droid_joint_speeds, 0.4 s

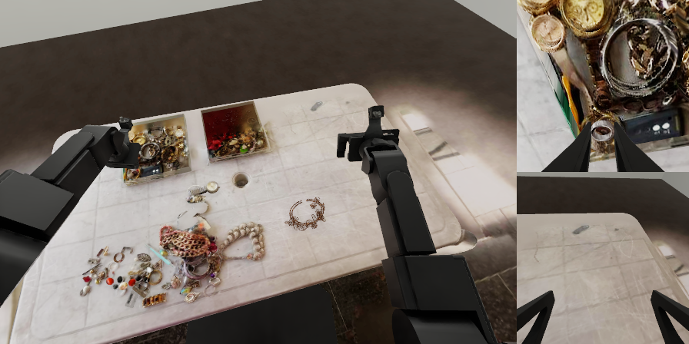R joints -6 8 0 -86 0 0 33, 616 -271 150, 86 -9 -50, -2 -99 15, 99. L joints 30 -32 -32 51 39 0 -63, 595 397 43, 16 6 -99, -3 -100 -7, 22. Torso joints 20. Base. Camera 217 27 650, 50 -2 -87, -2 -100 1

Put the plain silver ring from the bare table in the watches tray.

[0.00, 0.00, 0.00, 0.00, 0.00, 0.00, 0.00, 0.01, 0.00, 0.01, -0.01, 0.00, 0.00, 0.00, 0.00, 0.84, 0.000, 0.000, 0.000, 0.000]
